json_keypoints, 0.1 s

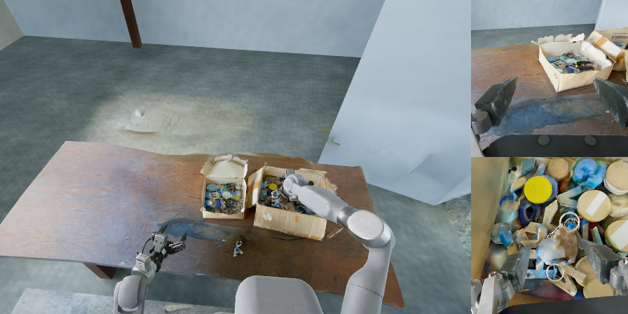R 710 -120 68, 40 7 -91, 18 -98 0, 65. L 420 338 199, 93 -25 -26, -26 -97 0, 88. Camera -52 79 1188, 67 4 -74, 9 -100 3
{"right": {"points": [662.0, -128.6, 177.3, 702.4, -78.5, 67.5, 717.5, -162.2, 67.8]}, "left": {"points": [308.2, 368.0, 230.5, 406.3, 285.9, 199.5, 434.0, 390.5, 199.0]}}

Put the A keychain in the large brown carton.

{"right": {"points": [661.9, -128.7, 180.2, 702.2, -78.1, 70.4, 717.4, -162.8, 70.7]}}
